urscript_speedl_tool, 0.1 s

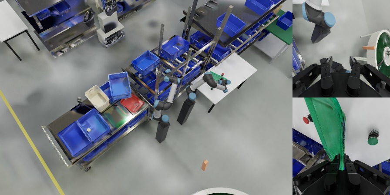R 1326 3230 1984, -25 78 58, -51 40 -76, 9. L 457 2735 1579, 44 81 -40, 27 -54 -80, 47. Camera 3835, 1 89 45, 100 -1 0

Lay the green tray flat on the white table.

speedl(in_tool([0.170, 0.077, 0.001, 0.39, -0.02, 0.01]), a=5) # right
rq_move(254) # right
speedl(in_tool([0.000, 0.000, 0.000, 0.00, 0.00, 0.00]), a=5) # left
rq_move(115) # left
